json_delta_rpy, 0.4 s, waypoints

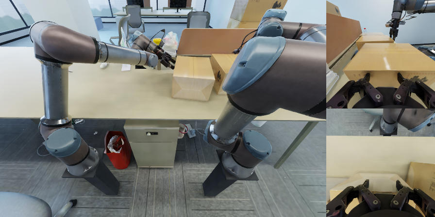R 387 -474 141, 8 0 -100, 1 100 0, 87. L 548 -91 140, -12 -82 -55, -99 15 0, 88. Camera -278 -18 514, 72 1 -69, 1 -100 0

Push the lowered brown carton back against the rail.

{"right": {"position": {"x": 11.6, "y": -0.9, "z": 0.1}, "rotation": {"roll": 0.0, "pitch": -1.0, "yaw": 0.0}, "grip": 1.00}, "left": {"position": {"x": 3.6, "y": -10.5, "z": -1.6}, "rotation": {"roll": -0.7, "pitch": 0.5, "yaw": -0.6}}}
